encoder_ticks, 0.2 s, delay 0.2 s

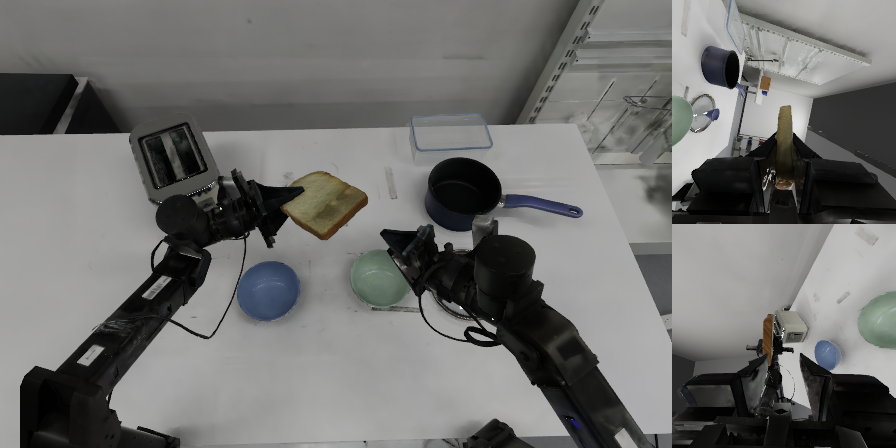R joints 29 61 75 -34 -14 78, 279 -107 322, 67 66 -34, -17 -30 -94, 40. L joints -18 92 65 39 54 -113, 384 35 303, 32 -94 11, 19 18 96, 14. Camera -1 -21 862, 51 -1 -86, -2 -100 0
2379,2738,2902,1658,1893,2931,40,1847,3089,2788,2488,2663,761,14

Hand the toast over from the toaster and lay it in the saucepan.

2432,2752,2924,1708,1934,3021,38,1847,3089,2788,2488,2663,761,11
